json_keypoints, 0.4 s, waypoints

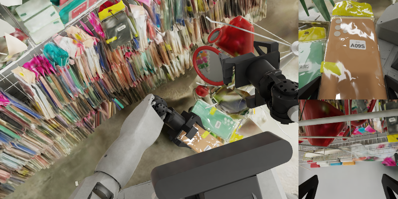R 387 -213 1103, 78 2 -62, 0 100 4, 89. L 274 -128 586, -63 -53 -57, -55 82 -16, 83. Camera 147 92 1940, 23 -7 -97, -31 -95 0
{"right": {"points": [293.7, -215.4, 1178.2, 387.2, -267.4, 1101.2, 387.7, -158.3, 1105.6]}, "left": {"points": [350.0, -64.9, 653.6, 246.1, -86.3, 577.6, 302.3, -170.7, 593.7]}}

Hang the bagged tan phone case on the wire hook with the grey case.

{"left": {"points": [338.7, 73.9, 694.0, 254.1, 1.4, 628.7, 331.2, -49.1, 655.3]}}
